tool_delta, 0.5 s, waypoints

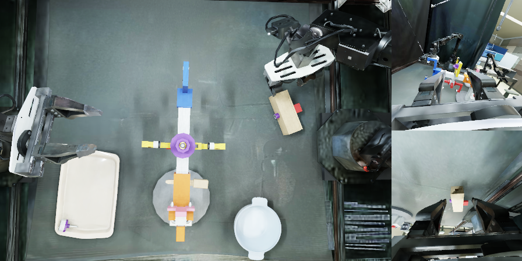R 264 628 153, 8 97 -25, 94 1 33, 66. L -150 434 30, 99 -16 3, -2 -32 -95, 56. Camera 699, 5 100 7, 100 -5 0

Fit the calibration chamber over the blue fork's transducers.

R500496499499501497501 L488446547505475441501
